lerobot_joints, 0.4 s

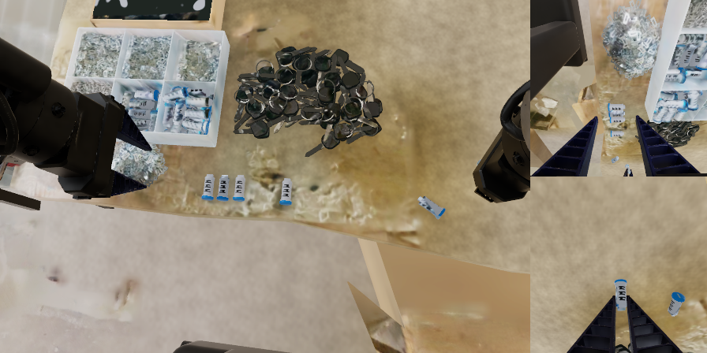R joints -22 -61 5 -100 -65 93 47, 355 -375 34, 6 3 -100, -88 48 -4, 16. L joints -70 60 -59 -118 88 76 -76, 306 67 96, -4 -24 -97, 100 4 -5, 50. Camera 173 -202 715, 21 16 -97, 11 -98 -14
{"right_j1.pos": -21.9, "right_j2.pos": -61.2, "right_j3.pos": 5.0, "right_j4.pos": -99.9, "right_j5.pos": -65.4, "right_j6.pos": 93.4, "right_j7.pos": 46.9, "right_grip.pos": 15, "left_j1.pos": -69.8, "left_j2.pos": 59.5, "left_j3.pos": -58.7, "left_j4.pos": -117.6, "left_j5.pos": 87.7, "left_j6.pos": 75.8, "left_j7.pos": -75.8, "left_grip.pos": 48}

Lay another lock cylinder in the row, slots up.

{"right_j1.pos": -45.9, "right_j2.pos": -57.5, "right_j3.pos": 33.9, "right_j4.pos": -96.1, "right_j5.pos": -53.6, "right_j6.pos": 108.1, "right_j7.pos": 57.2, "right_grip.pos": 1, "left_j1.pos": -68.3, "left_j2.pos": 65.8, "left_j3.pos": -56.9, "left_j4.pos": -118.4, "left_j5.pos": 88.5, "left_j6.pos": 83.1, "left_j7.pos": -71.1, "left_grip.pos": 48}
